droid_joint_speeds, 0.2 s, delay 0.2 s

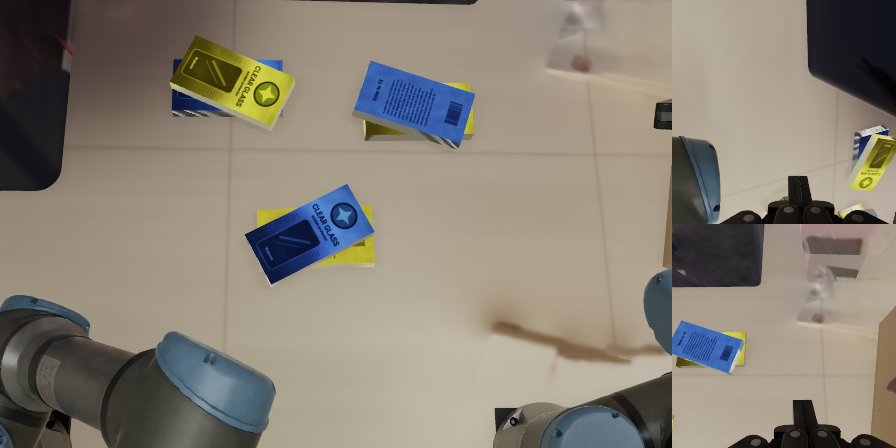R joints -72 -53 -111 -78 84 15, 373 -440 429, 50 2 -87, 2 -100 -2, 0. L joints -21 -50 -114 -121 69 -11, 263 427 334, 27 -34 -90, 95 -7 31, 0. Camera 1 -1 1236, 28 -6 -96, -1 -100 6

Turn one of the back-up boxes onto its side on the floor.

[0.00, 0.00, 0.00, 0.00, 0.00, 0.00, 1.00, -0.78, -0.04, -0.22, 0.87, 0.07, 0.52, 1.00]
